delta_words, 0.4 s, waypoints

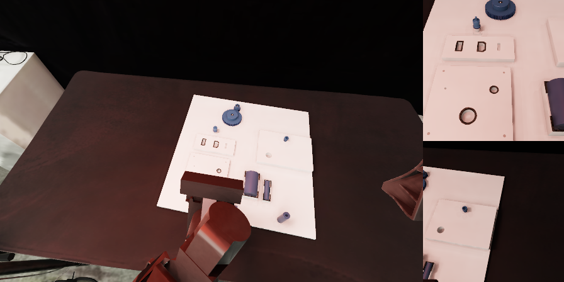R 290 306 104, 0 66 75, 100 2 -2, 27. L 7 466 117, 15 58 80, 98 -1 -18, 30. Camera 528, 1 85 53, 100 -1 0

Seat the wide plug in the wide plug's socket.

R right 0 tipaway 0 L right 1 down 31 away 9 tipnear 1 cw 2 tipleft 1 open 1
